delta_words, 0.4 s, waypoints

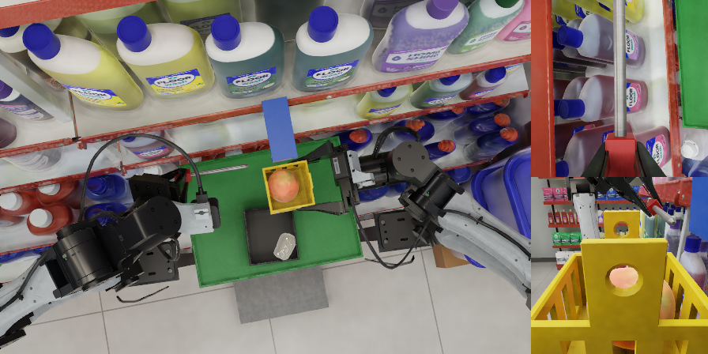R 57 1124 107, -98 0 -19, -19 1 98, 74. L -136 1071 114, 38 70 61, 12 62 -78, 16. Camera 1370, 0 99 11, 100 0 0

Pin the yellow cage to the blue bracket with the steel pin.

R right 0 close 41 L left 1 up 14 away 2 tipaway 2 ccw 1 tipright 2 close 16
